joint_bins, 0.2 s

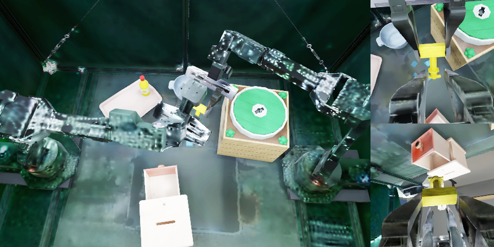R joints -36 11 -11 41 92 86, 115 -56 271, -57 31 -77, -49 -87 1, 42. L joints -6 16 -19 40 76 -71, 72 -36 291, 60 -35 -72, -50 -86 0, 22. Camera -232 -27 927, 41 2 -91, 5 -100 1

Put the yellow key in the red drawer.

128 128 128 128 128 128 0 131 130 133 129 121 126 87
